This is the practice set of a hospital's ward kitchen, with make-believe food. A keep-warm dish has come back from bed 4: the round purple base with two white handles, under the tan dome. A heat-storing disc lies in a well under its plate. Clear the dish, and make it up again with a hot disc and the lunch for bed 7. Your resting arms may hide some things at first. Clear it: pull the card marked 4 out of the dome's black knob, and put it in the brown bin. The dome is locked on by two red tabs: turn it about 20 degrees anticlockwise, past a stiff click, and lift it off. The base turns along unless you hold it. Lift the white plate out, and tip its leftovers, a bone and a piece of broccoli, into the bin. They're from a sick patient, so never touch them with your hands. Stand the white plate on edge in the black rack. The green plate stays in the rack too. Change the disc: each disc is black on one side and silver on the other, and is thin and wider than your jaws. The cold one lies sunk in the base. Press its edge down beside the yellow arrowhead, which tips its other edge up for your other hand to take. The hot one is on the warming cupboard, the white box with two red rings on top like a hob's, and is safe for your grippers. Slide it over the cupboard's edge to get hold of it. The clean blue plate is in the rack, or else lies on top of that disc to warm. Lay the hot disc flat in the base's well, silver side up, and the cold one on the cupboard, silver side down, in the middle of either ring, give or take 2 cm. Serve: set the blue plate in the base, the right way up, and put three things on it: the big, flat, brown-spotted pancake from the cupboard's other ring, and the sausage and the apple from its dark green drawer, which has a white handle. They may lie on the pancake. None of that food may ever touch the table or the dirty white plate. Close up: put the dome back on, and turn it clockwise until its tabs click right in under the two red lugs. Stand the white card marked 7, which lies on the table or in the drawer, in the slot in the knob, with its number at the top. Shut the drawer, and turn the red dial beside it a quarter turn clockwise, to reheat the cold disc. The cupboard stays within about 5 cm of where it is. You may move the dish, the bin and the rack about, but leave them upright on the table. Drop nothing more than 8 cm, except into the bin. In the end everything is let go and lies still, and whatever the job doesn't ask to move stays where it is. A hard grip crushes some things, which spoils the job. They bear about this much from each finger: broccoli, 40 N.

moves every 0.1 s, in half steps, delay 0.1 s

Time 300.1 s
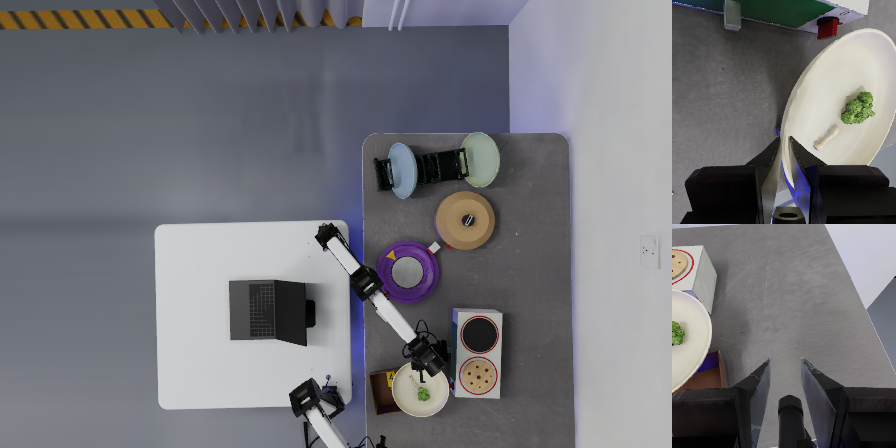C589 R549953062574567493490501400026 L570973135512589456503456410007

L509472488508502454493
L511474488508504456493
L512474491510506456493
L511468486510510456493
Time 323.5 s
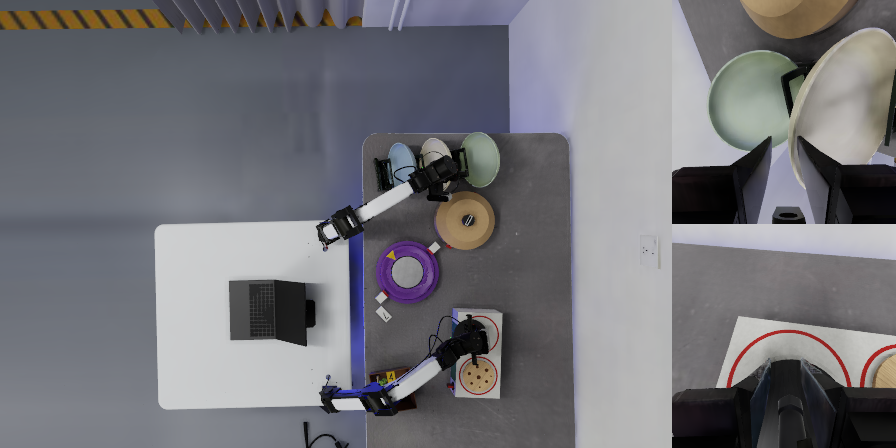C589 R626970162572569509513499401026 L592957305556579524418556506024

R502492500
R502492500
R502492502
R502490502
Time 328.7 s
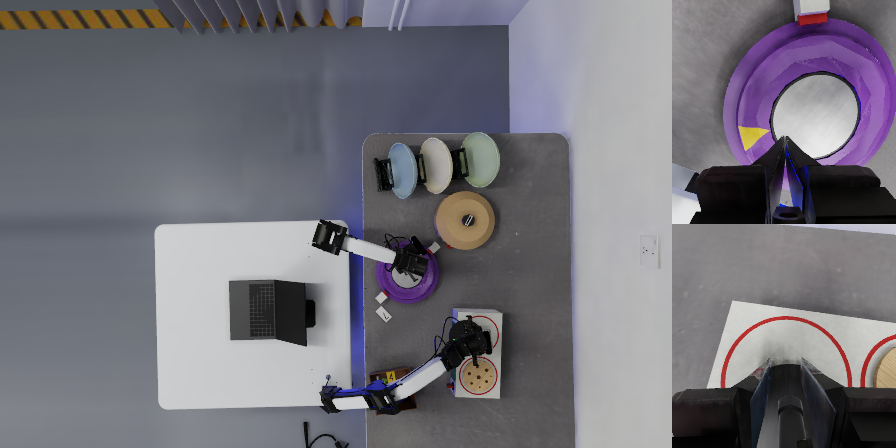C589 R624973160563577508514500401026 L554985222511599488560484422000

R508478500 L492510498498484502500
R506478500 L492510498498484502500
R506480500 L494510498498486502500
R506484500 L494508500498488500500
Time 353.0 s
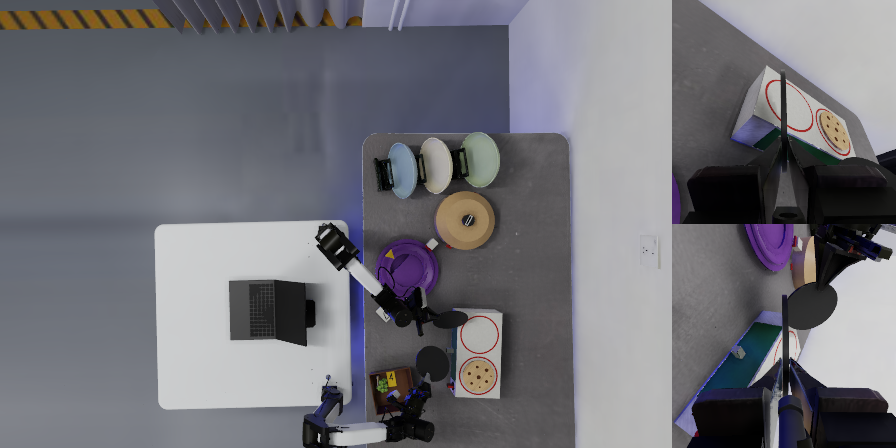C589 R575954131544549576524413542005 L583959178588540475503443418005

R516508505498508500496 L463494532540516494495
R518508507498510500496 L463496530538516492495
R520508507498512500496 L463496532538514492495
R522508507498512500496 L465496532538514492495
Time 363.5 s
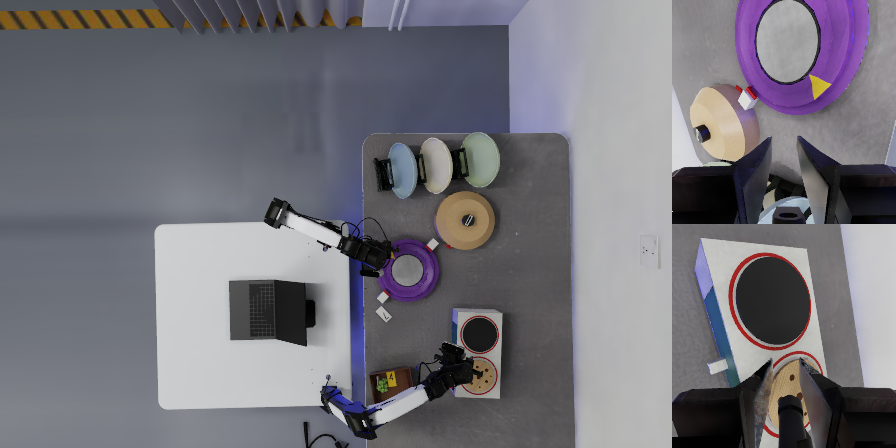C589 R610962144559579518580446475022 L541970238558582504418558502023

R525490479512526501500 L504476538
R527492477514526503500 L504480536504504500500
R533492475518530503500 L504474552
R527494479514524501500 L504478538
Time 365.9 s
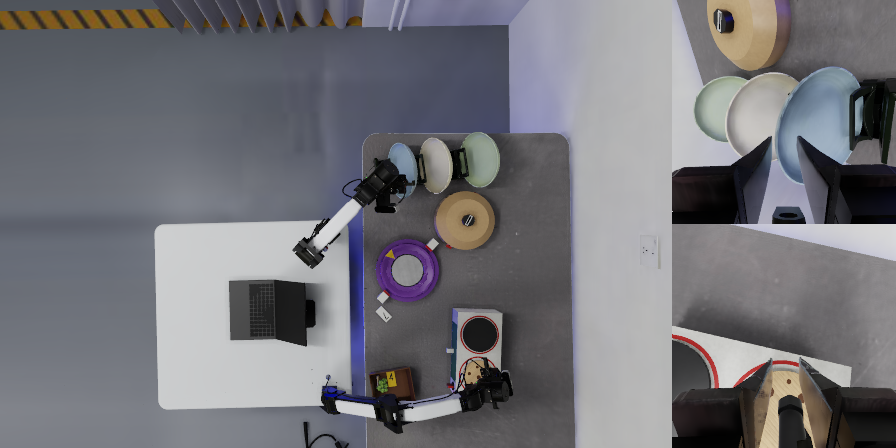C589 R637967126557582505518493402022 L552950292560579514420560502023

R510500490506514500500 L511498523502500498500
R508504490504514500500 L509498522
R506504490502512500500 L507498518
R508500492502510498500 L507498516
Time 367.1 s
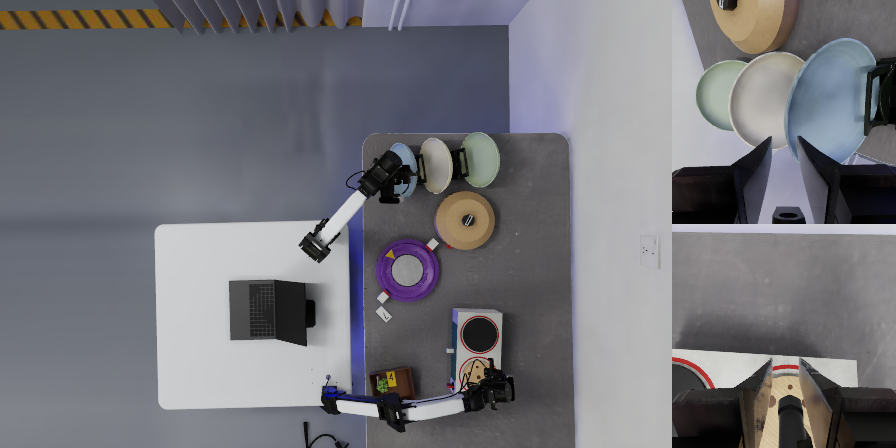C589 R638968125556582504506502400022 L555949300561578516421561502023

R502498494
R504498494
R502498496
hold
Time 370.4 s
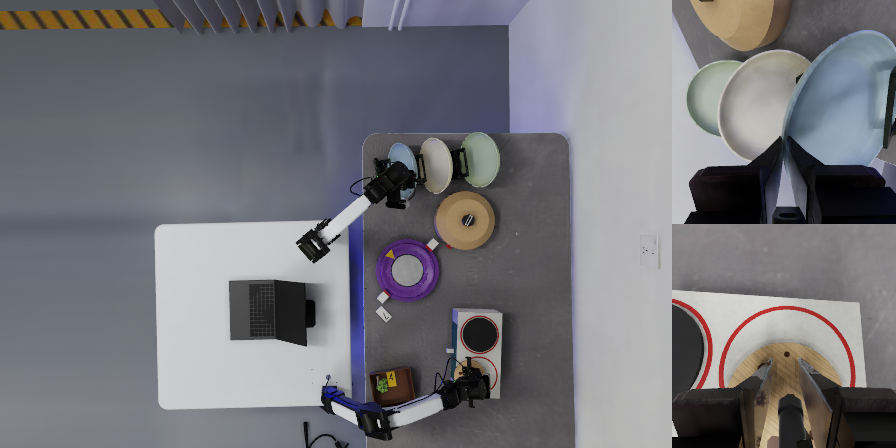C589 R622976124559580504506501400022 L561959299561575525421561510004

R488514499500500506500
R490500500500500508500
R490488500500500508500
R494480500
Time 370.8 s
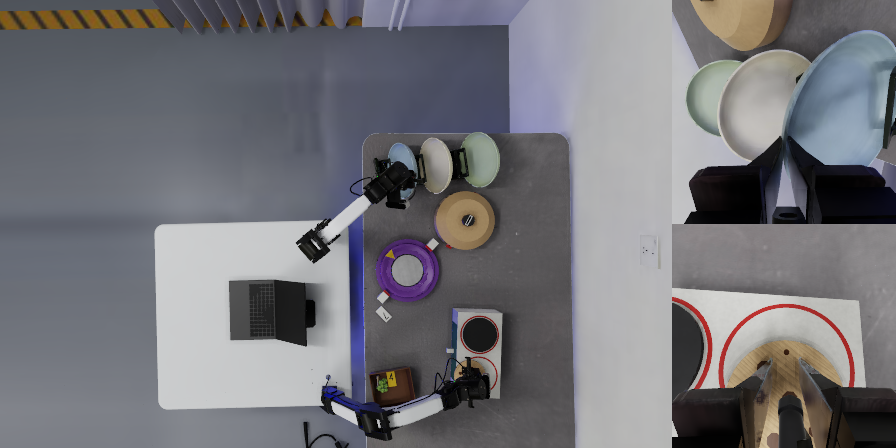C589 R621975124557582503506500400022 L561959299561575525421561510004

R502482502
R504482502
R504482502
R504478502
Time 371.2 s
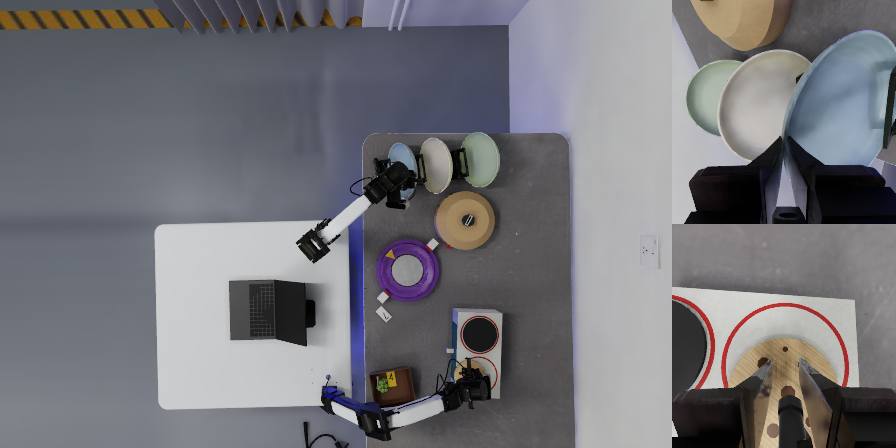C589 R621973124556583503506500400022 L561959299561575525421561510004

R504480502
R504480502
R504482502
R504488502
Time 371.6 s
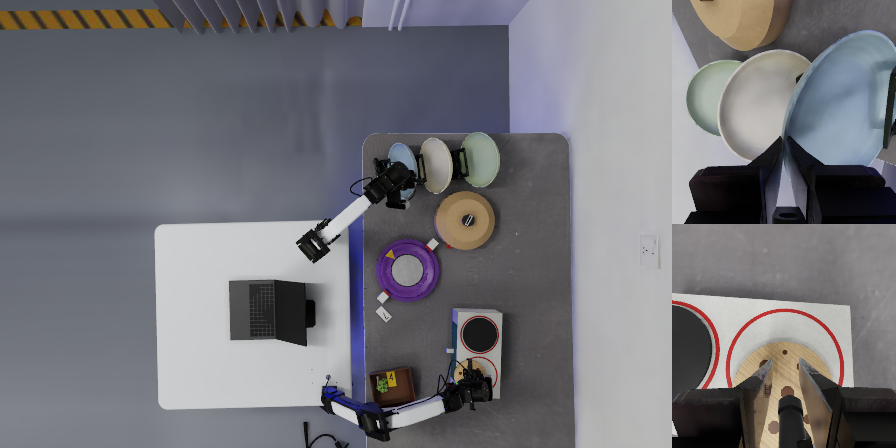C589 R621970124556583503506500400022 L561959299561575525421561510004

R502494502
R502496502
R502494502
R502494502
R502494502
R502496502
hold
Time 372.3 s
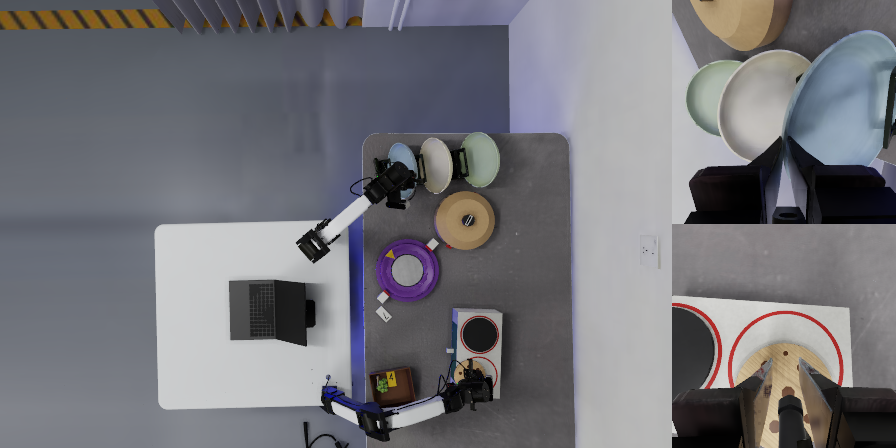C589 R621969124556583504506500400022 L561959299561575525421561510004

hold
hold
R524500499500502504500 L506480500
R546502498500504508500 L512460501
R544516494497504512500 L520440495
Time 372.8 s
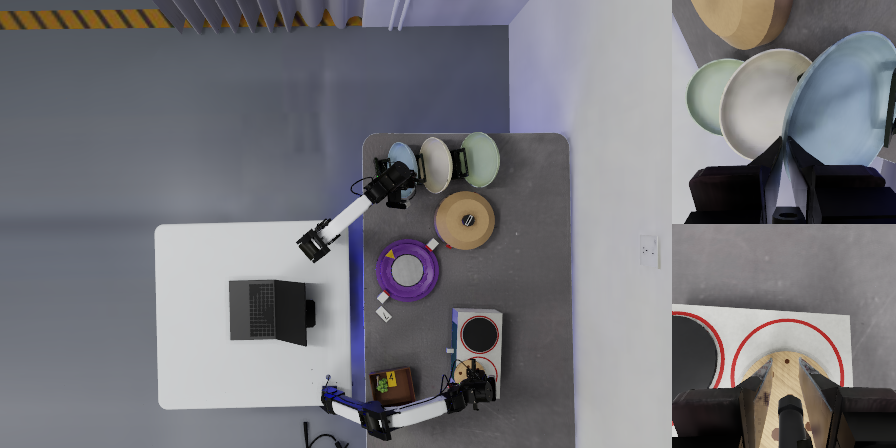C589 R627968125556583504505501400022 L562954300561574527421561511004

R532528491497504516500 L523440483
R518522493499504514500 L517458483
R504524496499502512500 L517460477
R498526496500502510500 L523454469
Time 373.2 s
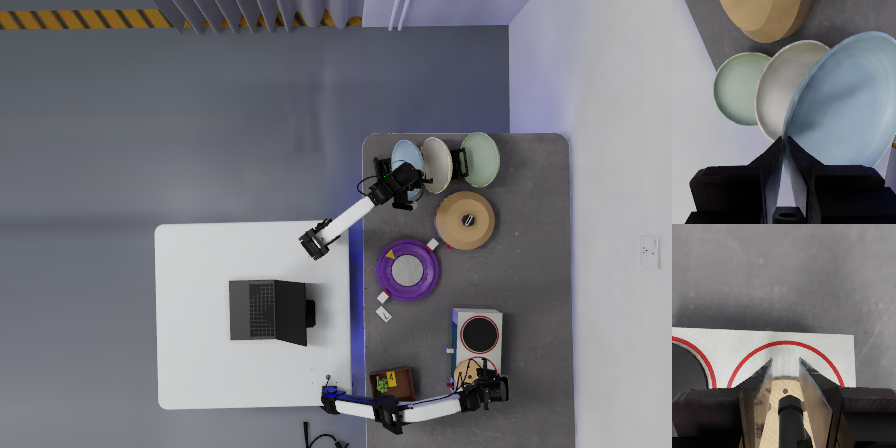C589 R632971124550586502503501400022 L566944298561575527421560512004

R498528498500500508500 L526448465
R498526498500500506500 L522462453
R498520498 L519472439
R500520498 L519474437
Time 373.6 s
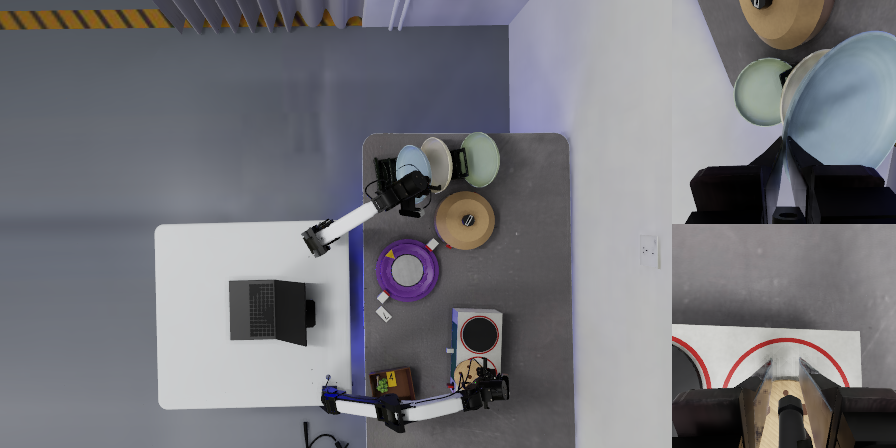C589 R632974124548588502503501400022 L570935291561574527421560513003

R500522498 L516478445
R500522498 L514484451
R500516498 L504504460488488501497
R500506498 L495518470480478501497
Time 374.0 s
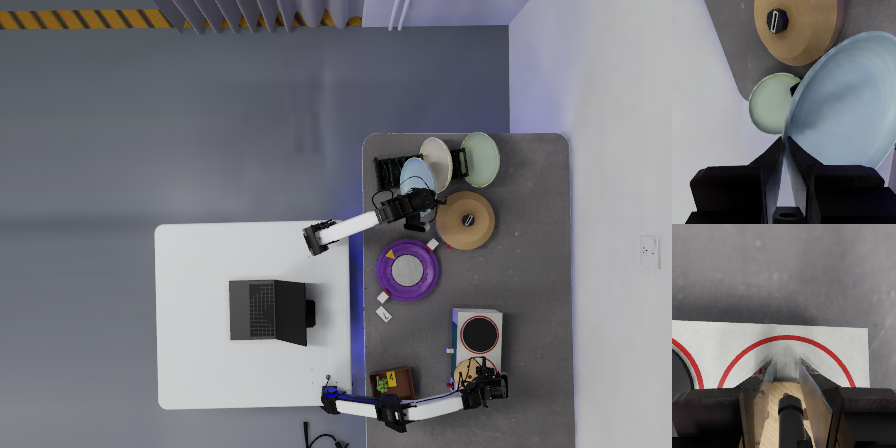C589 R632977124547588502503501400022 L573931281561575527421560511003

R498506498 L487528473472470503497
R498506496 L485528469470468503497
R494506498 L485530465468466505497
R490506498 L483532465468464505497
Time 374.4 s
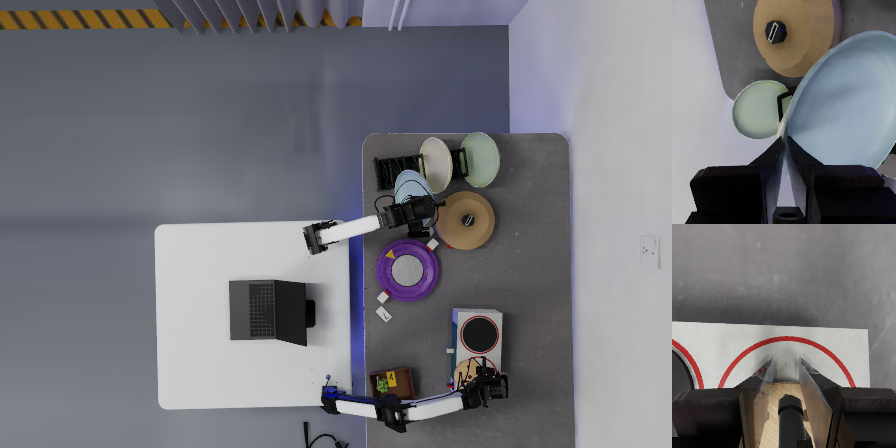C589 R632977124548588502503501400022 L571935276554580527419558489003

R486506497 L481534465468464505497
R484508497 L482534463468464505497
R484508497 L480532463468464503497
R484506497 L480532461468464503497
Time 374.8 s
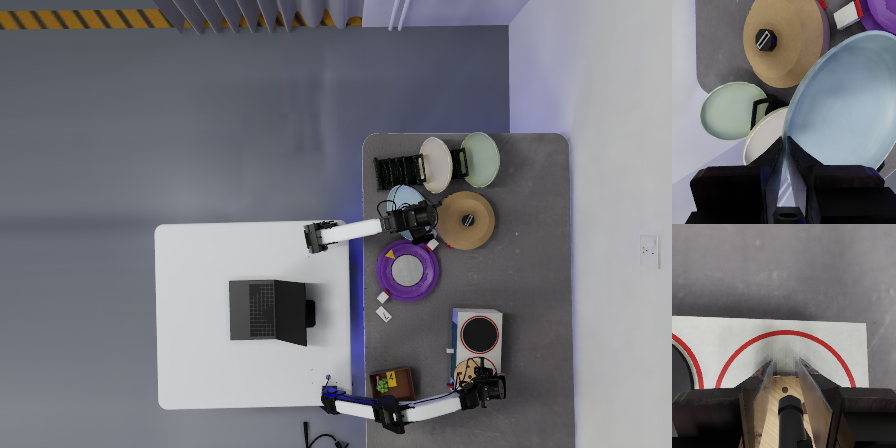C589 R630977124548588502503501400022 L567941269545586523424551459003

R482508499 L478532461468464505497
R482508499 L478534461468464505497
R482510501 L476534459468464505497
R480510501498500506500 L476534455468464505497
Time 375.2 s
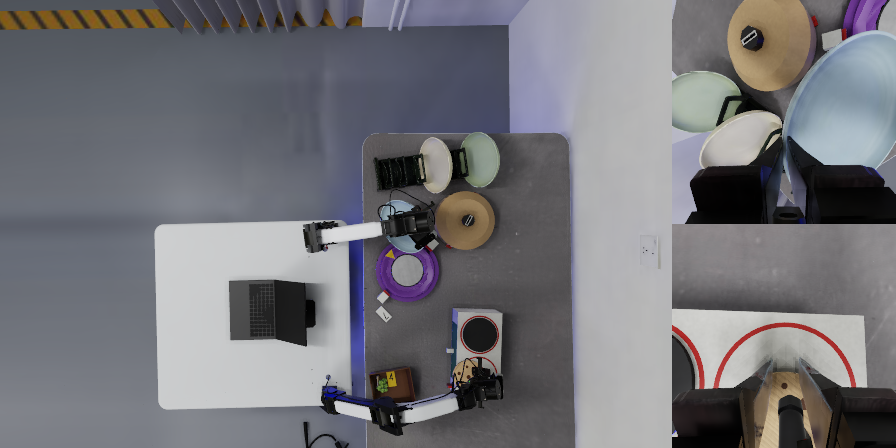C589 R628977124549587503503501400022 L564946263539590519433541439003

R480510499498500506500 L478534455468464505497
R478512499498500506500 L478534455466464505497
R478512499 L478534455466464505497
R478512499 L476534455466464505497
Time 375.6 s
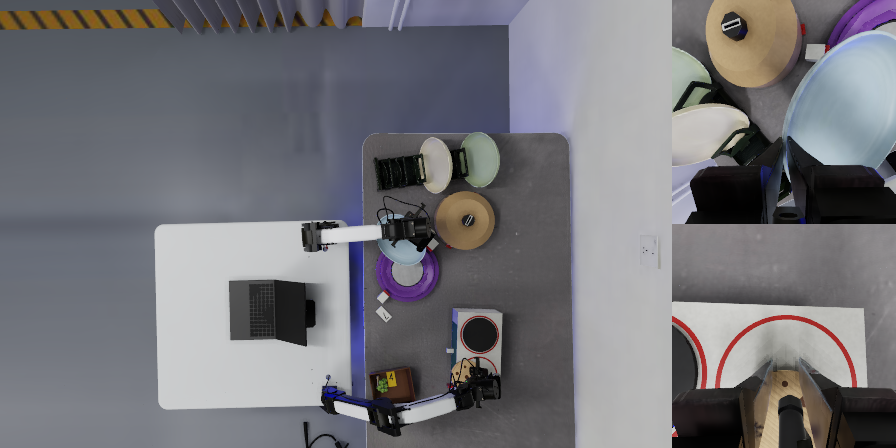C589 R626977124549587503503502400022 L559952257532594512447528420003

R478514499498500506500 L478534455466464505497
R478514497498500506500 L480532455468464505497
R476514497498500506500 L482532455468464505497
R476514499496500506500 L482534457466464505497
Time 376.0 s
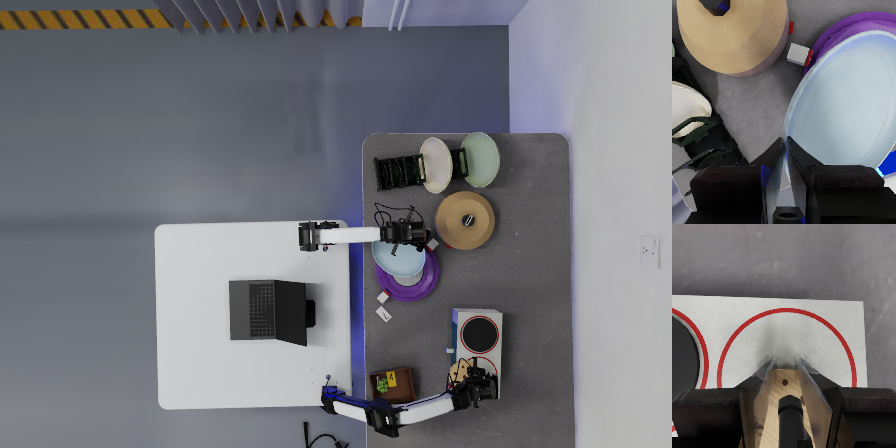C589 R624976124549587503502502400022 L555959250527596502466512407003

R480516499496500506500 L482534457466464505497
R486516499498500506500 L484532457468464505497
R488516497498500508500 L488532459468464505497
R486516497498500508500 L488532459468464505497
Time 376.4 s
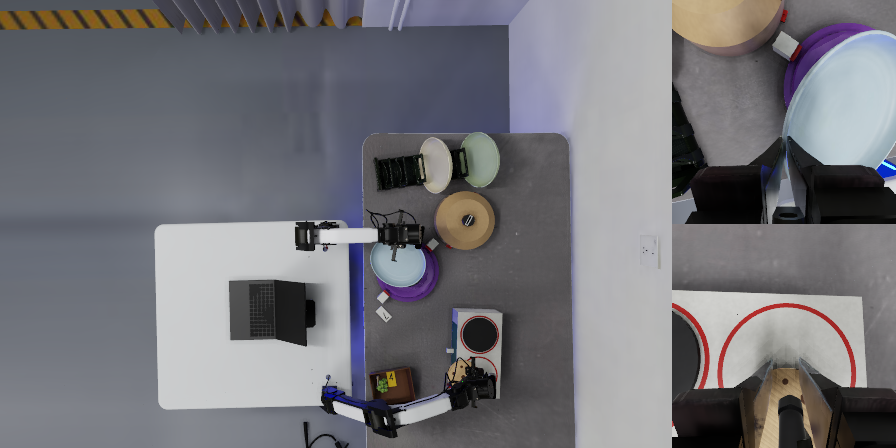C589 R623976124550587502502501400022 L551966243524597491490493401003

R488516497498500508500 L490532462468464505497
R488516497498500508500 L490532462466464505497
R490514498498500506500 L494532464468464505497
R490512498498500506500 L495530466468466505497
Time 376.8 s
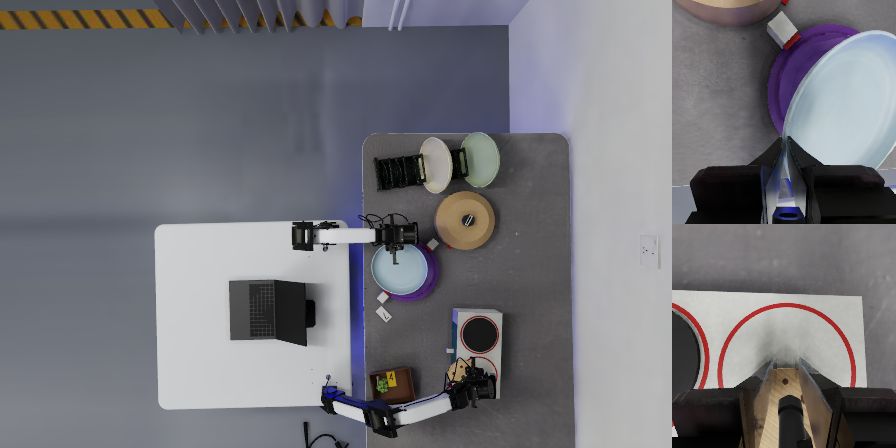C589 R623976124549587502502501400022 L548973238523595480513477404003

R490512498498500506500 L499530470468466505497
R490512500498500506500 L499530470468466507497
R490512498498498506500 L503516478476476503497
R490512500500498506500 L505514480478480501497
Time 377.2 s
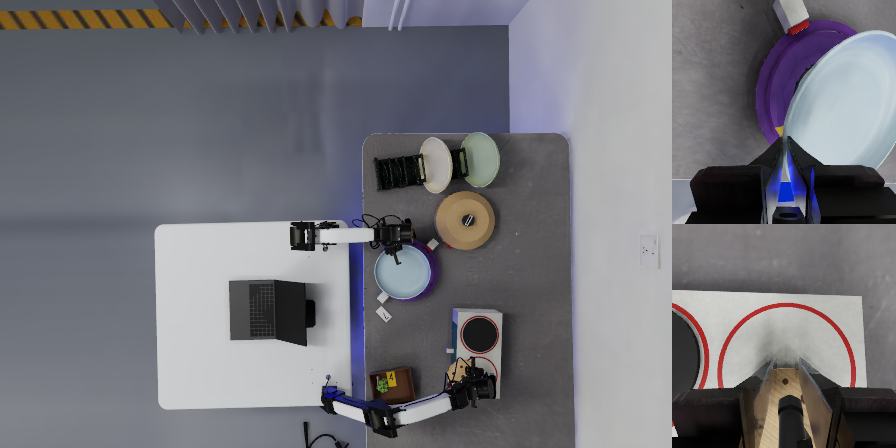C589 R623976124549587502502501400022 L547979235524593472531466411003

R490512500 L505518480478480503497
R490512498 L503518480478480503497
R490510498 L503508486484486501497
R490512500 L505506488486488501497
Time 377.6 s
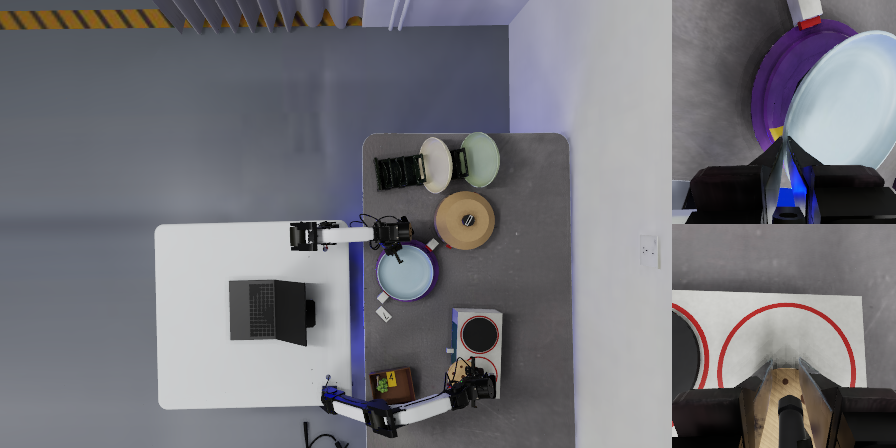C589 R623976124549587502502501400022 L547982233525591467542459419003

R490510500 L505508488486488501497
R490510498 L505510486484488501497
R490510498 L505510486482488501497
R490510500 L507510486482486501497
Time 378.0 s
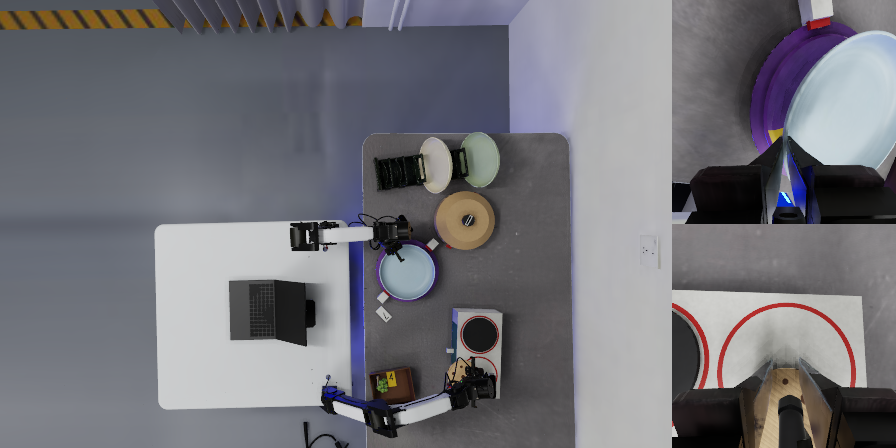C589 R623976124549587502502501400022 L548985233527589464549455425003

R490512500 L505504488488490501497
R490512498 L504498490492496500497
R490510498 L502496490492500500497
R492510500 L502498490494500500497
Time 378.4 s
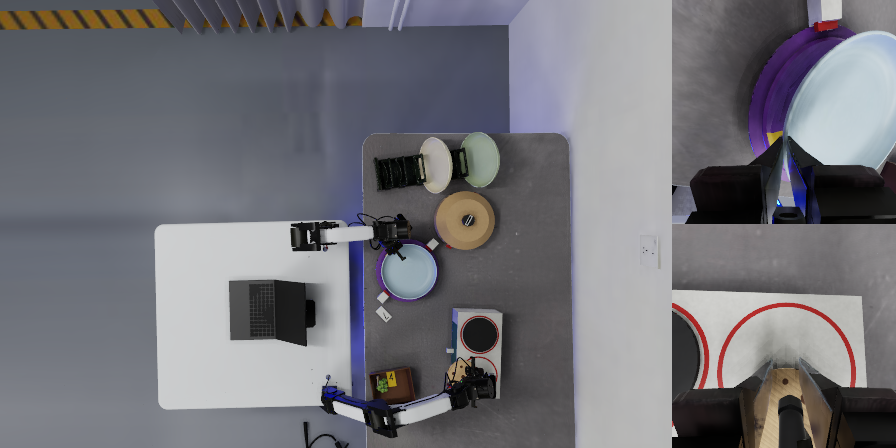C589 R623976124549587502502501400022 L548986232528588462553453429003

R490512500 L500496490494500498497
R490510498 L502496492494500498497
R492510498 L500498494
R490512500 L500498496
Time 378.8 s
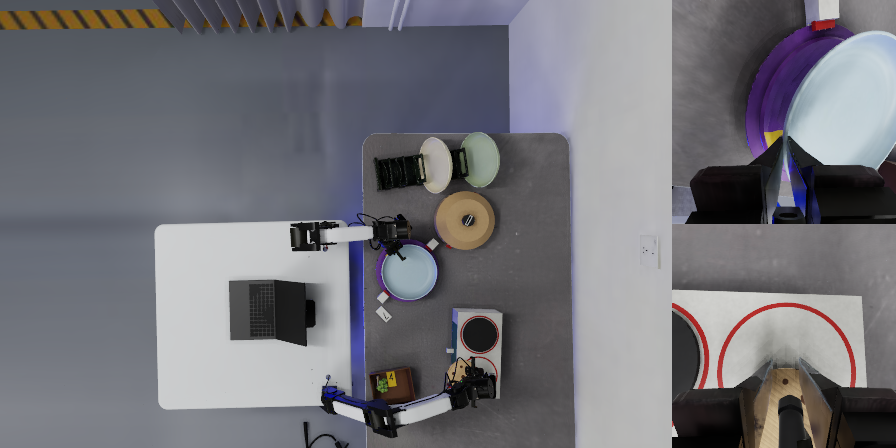C589 R623976124549587502502501400022 L548986231528587460553451430003

R490510500
R492510498
R490512498
R486510497 L500504500502500502497
R480510497 L500508502
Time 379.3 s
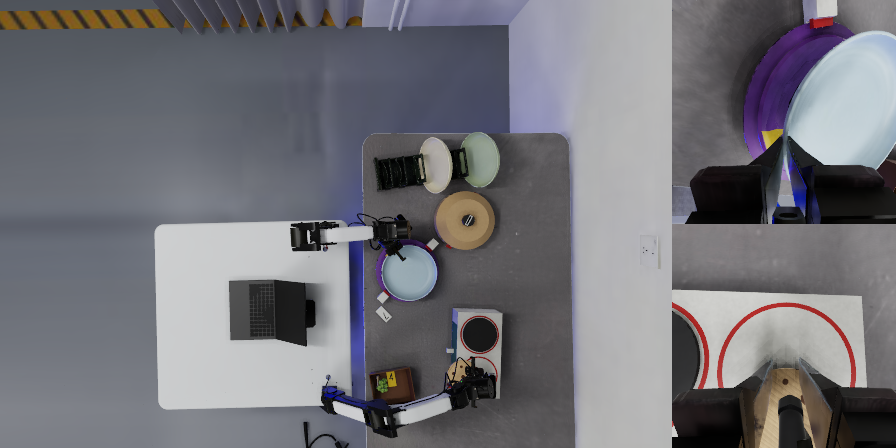C589 R623976124549587502502501400022 L548986231528587460553451431003

R482510499 L500510504506498504497
R488510499 L500510506508498504497
R492488500500500502500 L498510506508498504497
R494468498498500500500 L500510506506498504497
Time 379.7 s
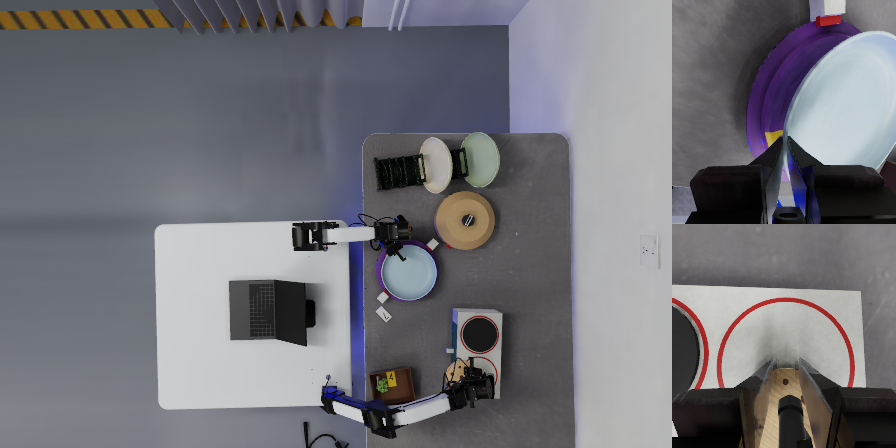C589 R621976124548587502502501400022 L548988231526589462554454430003

R496454498 L500510506506498504497
R508444500500500490500 L500508506
R512442503509510480500 L502506504
R508442502515522475500 L500508504
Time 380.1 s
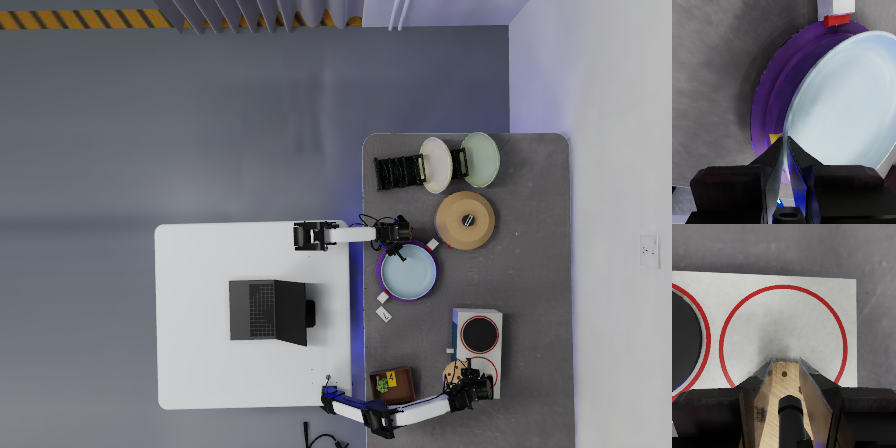C589 R617973123544590501501500400022 L548989232525590463555456429003

R504442504519532471500 L500510504504498502497
R504442504521536469500 L500510504
R502444506523536467500 L500508504
R502444504526538465500 L500508504
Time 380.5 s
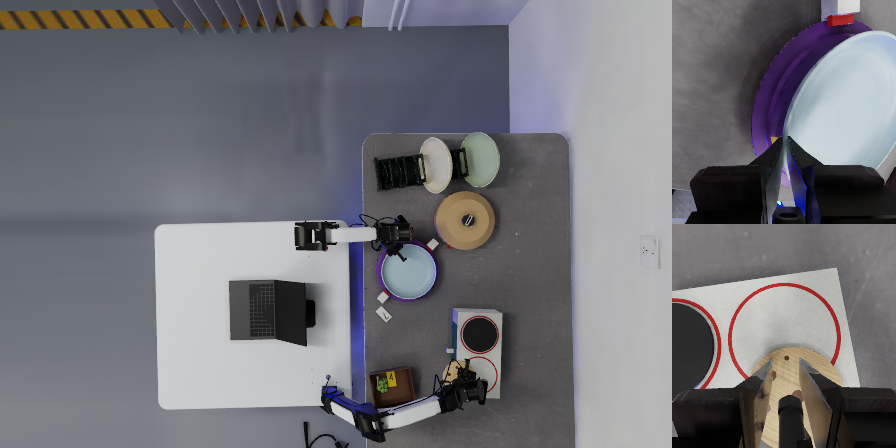C589 R612969124552585500482511402022 L548990232525590464556456429003

R500446506528538465500 L500508504
R498448508528538465500 L500508504
R496450510528536465500 L500508504
R494452510528536465500 L500508504
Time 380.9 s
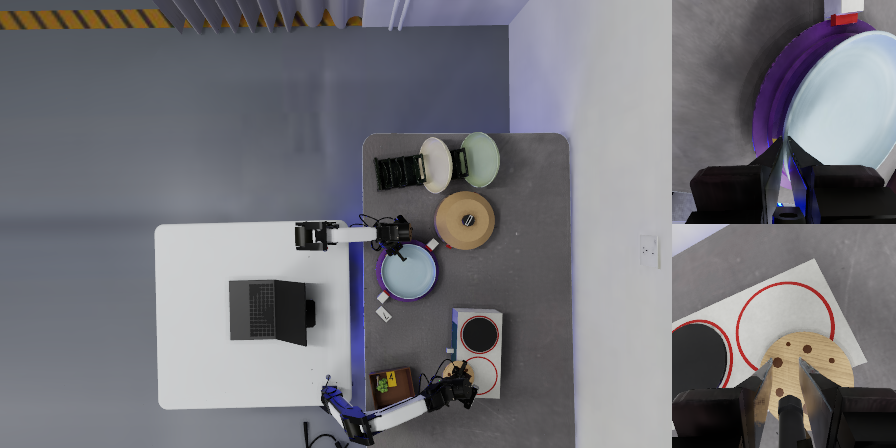C589 R608966125561580499465525410022 L548991232525590464556456429003

R494452510528536463540 L500506504
R494454510528536463540 L500504504
R492456510530536463529 L500504504504498502517
R490458510530536463510 L498504504504498502517
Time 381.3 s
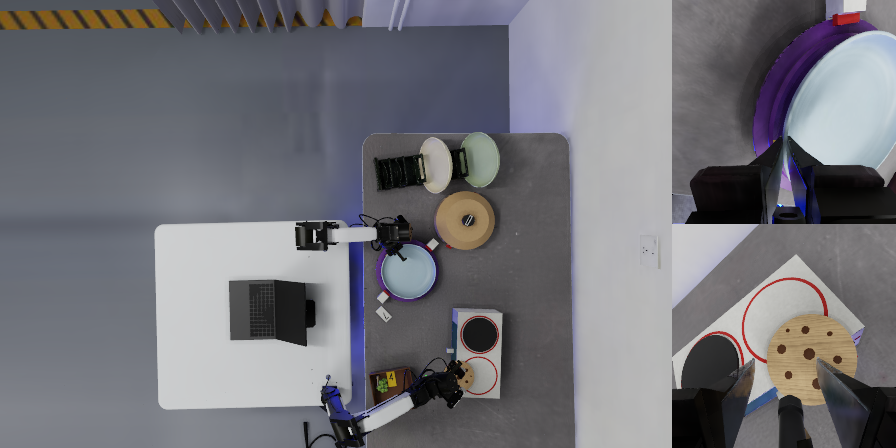C589 R602965127570572496452542423059 L548992232525590464556457429005

R492462510530534461500 L498502504502500500512
R490464510532534461500 L498502504
R490464510532534461500
R490464510532534461500
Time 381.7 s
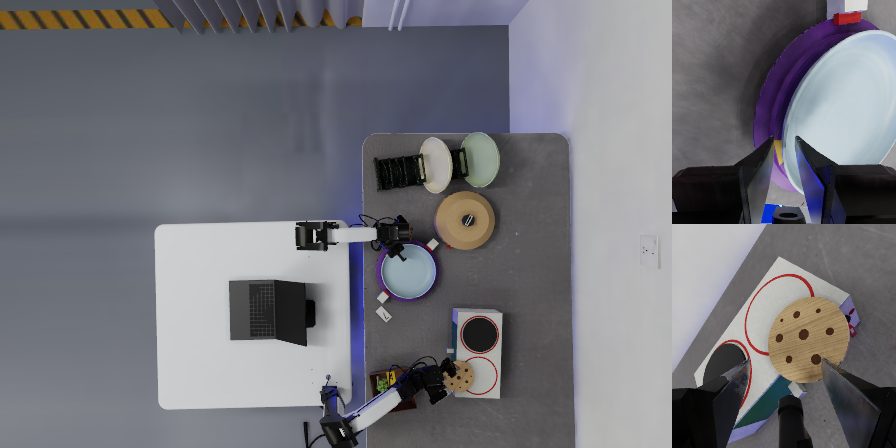C589 R595966130579561490445561443065 L548992232524590464556457429019

R492470508532534461500
R490472506534534461500
R492474506534532459500
R492474506534532459500
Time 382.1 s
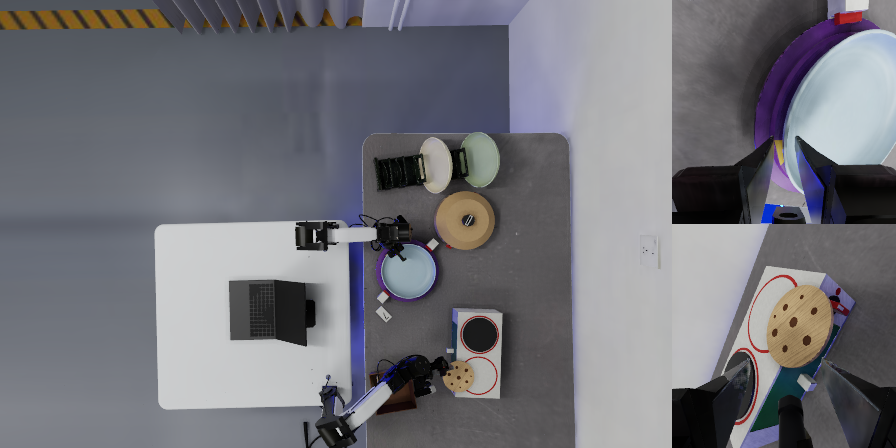C589 R591968131584551484447575461065 L548992232524590465556457429019

R496478504534532459500
R496482502534532459500
R500484500534528461500
R502480498532524465500
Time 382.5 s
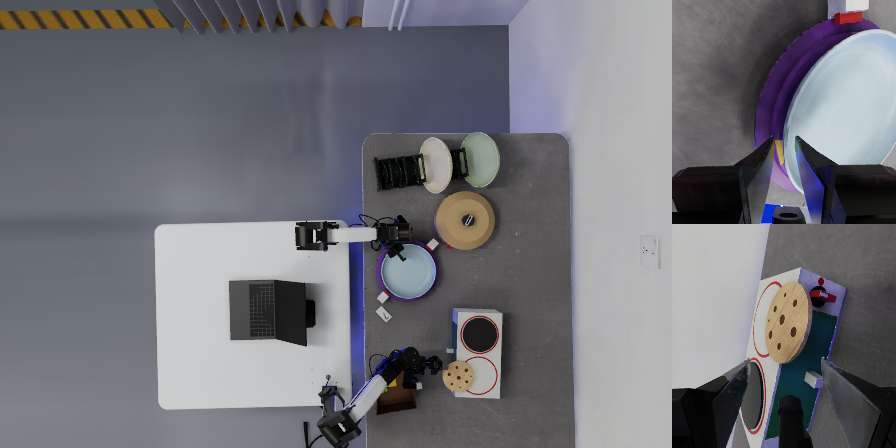C589 R588972132589538474457589484065 L548992232524590465556457429019

R504478498527520469500
R506480498523518471500
R508482496521518473500
R508482496521516473500
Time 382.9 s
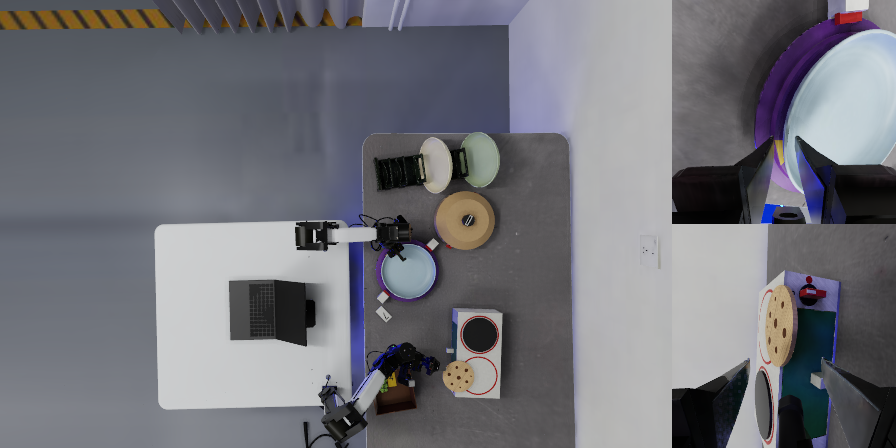C589 R588974132590531469466594496065 L548992232524590465556457429019

R508480496521516475500
R508476496515510481500
R506472498511506484500
R506472500509504488500
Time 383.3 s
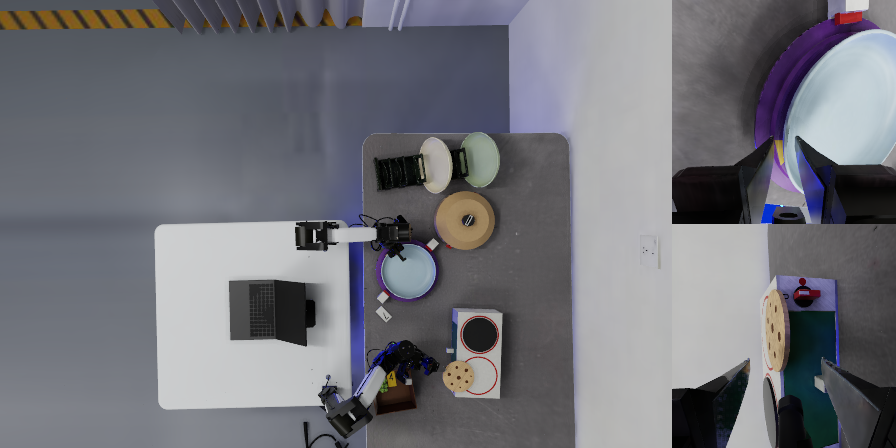C589 R588975132590526466473596504065 L548992232524590465556457429019

R506474500506504490500
R506474500506504490500
R506472500506502490500
R504478500506502492500
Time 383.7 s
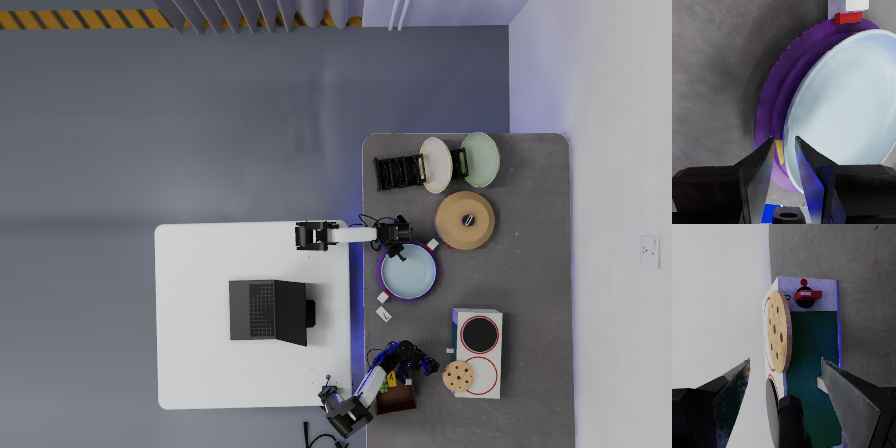C589 R588974131590525465476597506065 L548992232524590465556457429019

R504486500504502494500
R502494500
hold
hold
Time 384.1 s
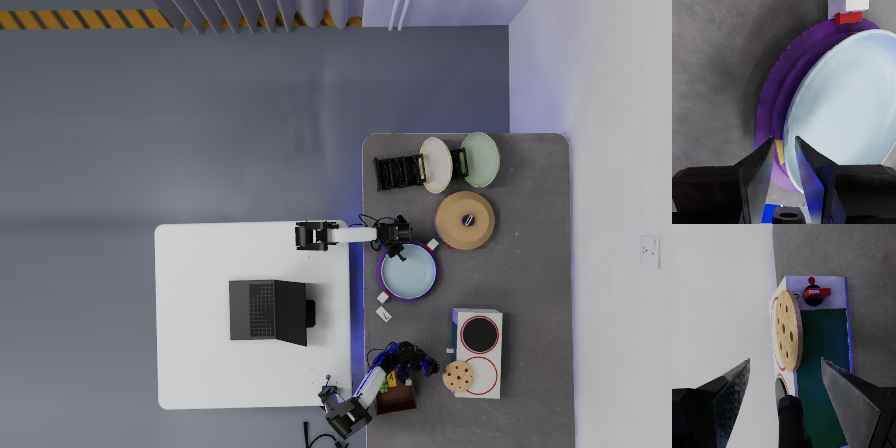C589 R589972131591523465478597508065 L548992232524590465556457429019

hold
R511498488
R521498479
R519500485
R516502495
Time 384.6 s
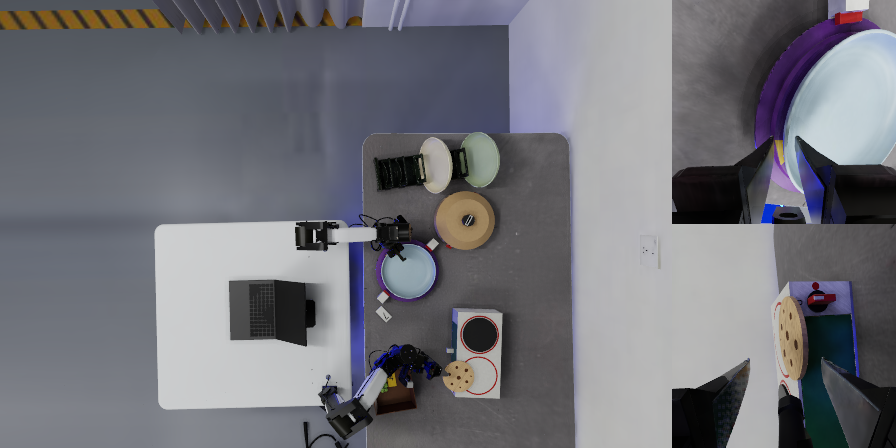C589 R591972128590523463479597509065 L548992232524590465556457429019

R518500497
R520500495
R512500499
R512502501
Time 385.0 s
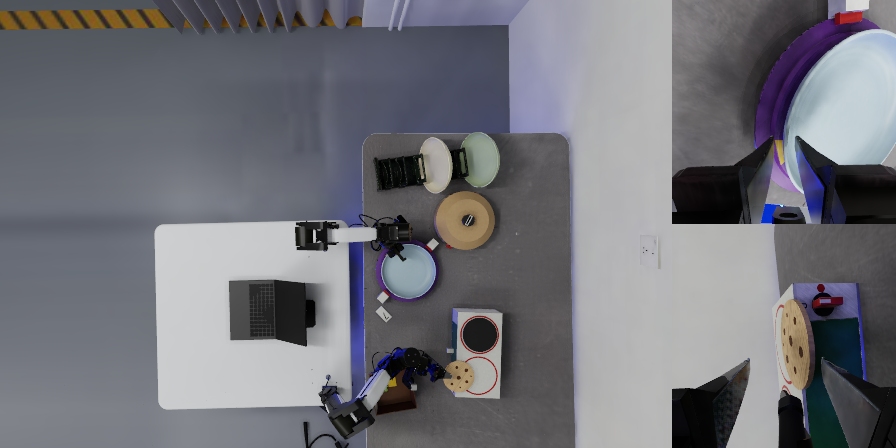C589 R594972127590523464479597509065 L548992232524590465556457429019

R514502499
R516502497
R514500499
R510500502
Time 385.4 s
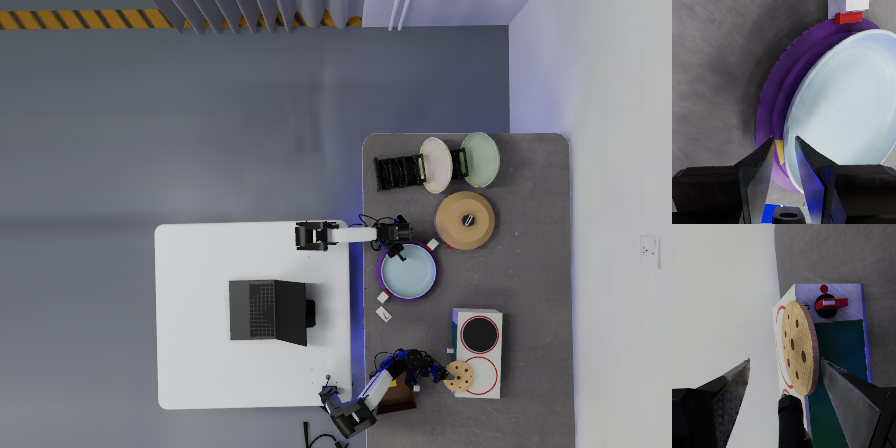C589 R596972126590523464479597509065 L548992232524590465556457429019

R504502504
R502502504
hold
R502502502498496502460
